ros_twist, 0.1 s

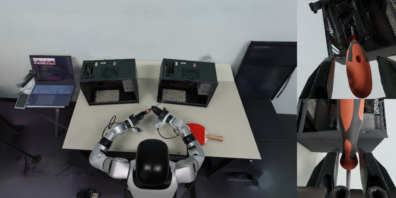R 378 8 167, 60 80 -2, 2 1 100, 20. L 338 54 167, 63 -77 -1, 24 21 -95, 44. Camera -165 13 1047, 57 2 -82, 6 -100 1

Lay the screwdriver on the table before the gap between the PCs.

right_twist: {linear: {x: 0.000, y: 0.000, z: 0.000}, angular: {x: 0.00, y: 0.00, z: 0.00}}
right_gripper: {position: 0.000}
left_twist: {linear: {x: 0.016, y: -0.018, z: -0.001}, angular: {x: 0.00, y: 0.00, z: 0.00}}
left_gripper: {position: 0.045}
